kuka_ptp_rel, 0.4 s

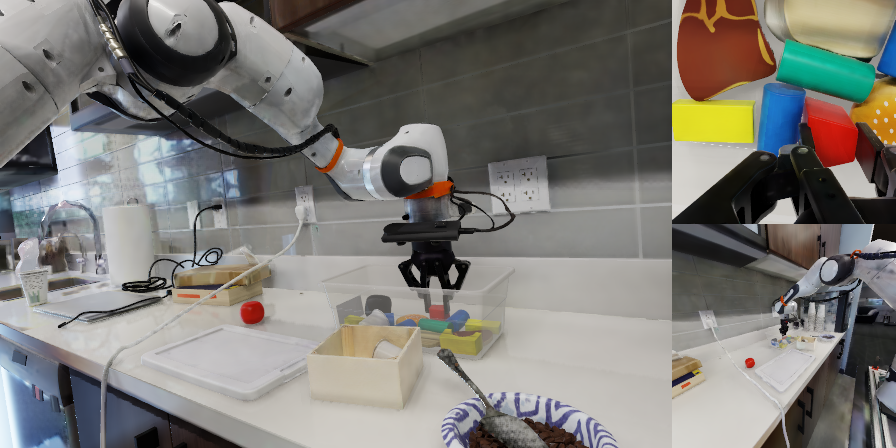R joints -10 44 -7 -80 7 127 -27, 726 -173 49, 6 1 -100, -13 99 0, 31. Camera 7 -501 274, 79 61 -6, 60 -79 -10

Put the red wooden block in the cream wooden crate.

PTP_REL {A1 0.09, A2 -1.66, A3 -0.11, A4 0.34, A5 -0.27, A6 -1.82, A7 0.21}
GRIP(0.0)
